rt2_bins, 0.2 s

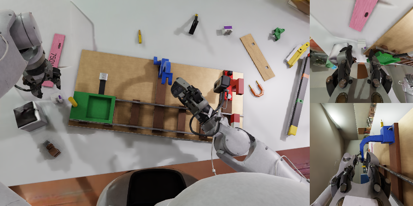R 398 15 135, 80 60 -3, -3 -1 -100, 27. L 394 411 69, -24 -8 -97, 32 -95 0, 46. Camera 155 195 868, 23 -14 -96, -3 -99 14

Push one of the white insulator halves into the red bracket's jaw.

0 128 128 128 128 128 128 196 128 128 128 128 128 128 157
